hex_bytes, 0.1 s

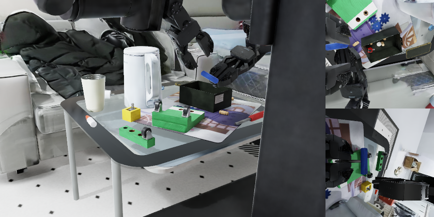R 177 249 996, -74 48 -46, -63 -26 74, 7. L 127 179 998, 47 72 51, 73 -64 24, 44. Camera 387, 0 33 94, 100 0 0

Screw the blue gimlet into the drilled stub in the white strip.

7E581F7E97DE82A810FFF7D17E37F07EA80D7D976A
